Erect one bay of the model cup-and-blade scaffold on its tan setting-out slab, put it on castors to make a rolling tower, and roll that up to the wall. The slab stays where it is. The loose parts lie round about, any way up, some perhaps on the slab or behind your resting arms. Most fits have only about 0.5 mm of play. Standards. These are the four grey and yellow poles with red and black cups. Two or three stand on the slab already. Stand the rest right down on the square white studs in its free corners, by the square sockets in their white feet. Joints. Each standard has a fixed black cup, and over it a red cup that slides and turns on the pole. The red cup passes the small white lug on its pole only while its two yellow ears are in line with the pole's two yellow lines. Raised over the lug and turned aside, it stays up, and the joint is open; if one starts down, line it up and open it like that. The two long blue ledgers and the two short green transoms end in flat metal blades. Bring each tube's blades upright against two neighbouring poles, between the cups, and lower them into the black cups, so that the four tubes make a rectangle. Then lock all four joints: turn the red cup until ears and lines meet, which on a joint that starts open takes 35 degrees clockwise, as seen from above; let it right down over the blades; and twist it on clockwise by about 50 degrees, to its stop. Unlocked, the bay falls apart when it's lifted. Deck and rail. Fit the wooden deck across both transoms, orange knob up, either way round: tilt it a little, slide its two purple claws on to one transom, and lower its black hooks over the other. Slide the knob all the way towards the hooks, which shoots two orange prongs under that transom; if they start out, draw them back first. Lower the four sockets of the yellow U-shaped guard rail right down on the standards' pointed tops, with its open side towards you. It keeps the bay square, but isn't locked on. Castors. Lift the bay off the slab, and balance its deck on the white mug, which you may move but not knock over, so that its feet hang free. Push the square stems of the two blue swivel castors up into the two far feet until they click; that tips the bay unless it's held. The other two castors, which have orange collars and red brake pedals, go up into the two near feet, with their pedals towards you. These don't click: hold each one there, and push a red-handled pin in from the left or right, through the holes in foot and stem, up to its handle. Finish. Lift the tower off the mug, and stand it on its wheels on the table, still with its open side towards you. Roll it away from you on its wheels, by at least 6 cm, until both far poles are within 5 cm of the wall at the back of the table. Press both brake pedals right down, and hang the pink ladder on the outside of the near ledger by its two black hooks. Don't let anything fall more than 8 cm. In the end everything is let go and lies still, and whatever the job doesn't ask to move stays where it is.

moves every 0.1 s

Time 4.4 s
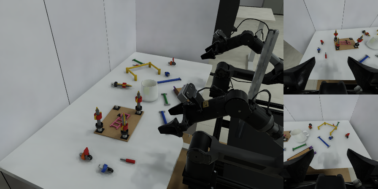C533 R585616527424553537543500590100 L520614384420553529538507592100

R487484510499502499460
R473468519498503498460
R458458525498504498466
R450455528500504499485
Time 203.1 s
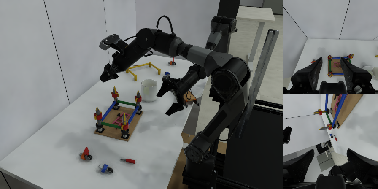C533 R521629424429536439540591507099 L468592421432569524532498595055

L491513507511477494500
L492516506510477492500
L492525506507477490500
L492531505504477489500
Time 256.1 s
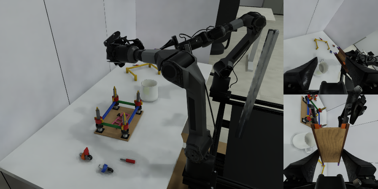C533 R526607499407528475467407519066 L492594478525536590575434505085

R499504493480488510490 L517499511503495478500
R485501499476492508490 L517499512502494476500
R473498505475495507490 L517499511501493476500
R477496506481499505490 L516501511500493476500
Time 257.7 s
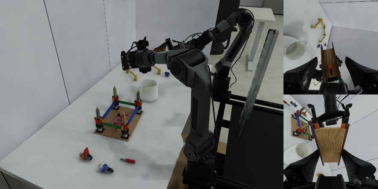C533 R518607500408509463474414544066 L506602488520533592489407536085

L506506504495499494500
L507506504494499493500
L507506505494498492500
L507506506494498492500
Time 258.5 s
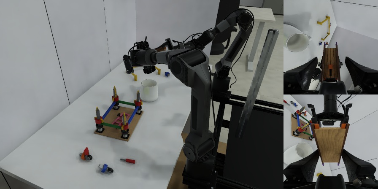C533 R518607500408509463474414544066 L508604489521538590472414543085

L501501504
L501501504
L501501503
L500502502
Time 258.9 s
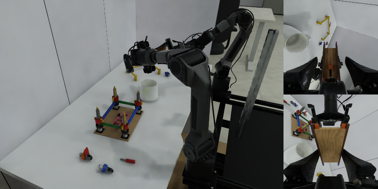C533 R518607500408509463474414544066 L509604490521539590474414543085

hold
hold
hold
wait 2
L503505510
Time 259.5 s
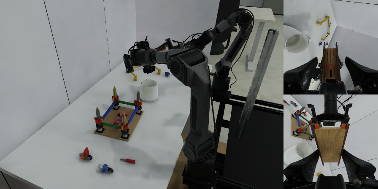C533 R518607500408509463474414544066 L509605490522539590474414544085

L505509519
L505511523
L503508518
L502504515
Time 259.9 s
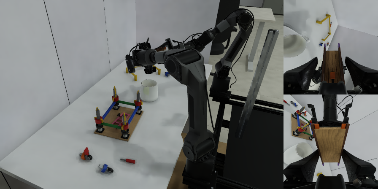C533 R518607500408509463474414544066 L510609497522540589476414545085

L502502513
L502502512
L501501509
L501500508
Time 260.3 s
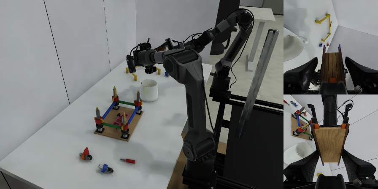C533 R518607500408509463474414544066 L511610500522540589476414545085

L501500508
L502500508
L502501508
L501500507
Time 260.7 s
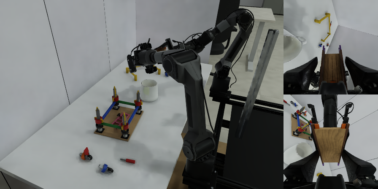C533 R518607500408509463474414544066 L512611502522540589476414545085

L500499504
L500498502
L500497501
L500497501
L500497501501499498491
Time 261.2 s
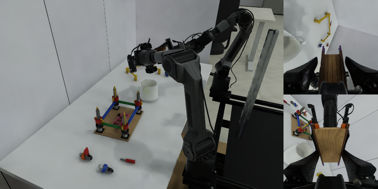C533 R518607500408509463474414544066 L512611503522540589476414544083

L500498501501499498491
L500499500501500498482
L500500500500500499482
L500501499500500500482
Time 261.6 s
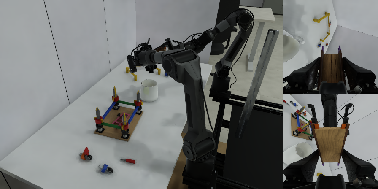C533 R518607500407509463474414544066 L512611504522539590474414544066

L500500499500500500482
L500500499500500500491
L500500499500500500491
L500500499500500500491
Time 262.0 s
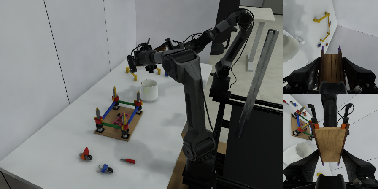C533 R518607500407509463474414544066 L512611504522539590474414544066

hold
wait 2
R500500500500500500521
R500500500500500500521
R500500500500500500513
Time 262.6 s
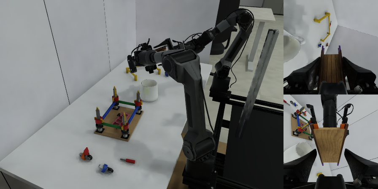C533 R518607500407509463474414544084 L512611503522539589474414544066

hold
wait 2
R510499504
R519499507
R523499508
